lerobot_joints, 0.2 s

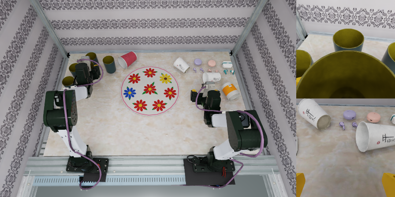R joints 2 88 20 44 5 0, 378 -298 84, 91 -3 -41, -2 -100 4, 91. L joints 5 105 55 28 -6 -3, 514 347 134, 91 16 -38, 16 -99 -1, 67. Camera -162 -1 955, 50 1 -87, 0 -100 -1
{"right_j1.pos": 2.2, "right_j2.pos": 87.9, "right_j3.pos": 20.5, "right_j4.pos": 43.5, "right_j5.pos": 4.6, "right_j6.pos": -0.2, "right_grip.pos": 98, "left_j1.pos": 5.2, "left_j2.pos": 105.5, "left_j3.pos": 55.2, "left_j4.pos": 28.5, "left_j5.pos": -6.1, "left_j6.pos": -2.7, "left_grip.pos": 73}

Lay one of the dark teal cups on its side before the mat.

{"right_j1.pos": 3.4, "right_j2.pos": 83.0, "right_j3.pos": 21.4, "right_j4.pos": 35.1, "right_j5.pos": 4.7, "right_j6.pos": -3.1, "right_grip.pos": 93, "left_j1.pos": 3.8, "left_j2.pos": 101.0, "left_j3.pos": 54.0, "left_j4.pos": 20.5, "left_j5.pos": -5.3, "left_j6.pos": -4.1, "left_grip.pos": 66}
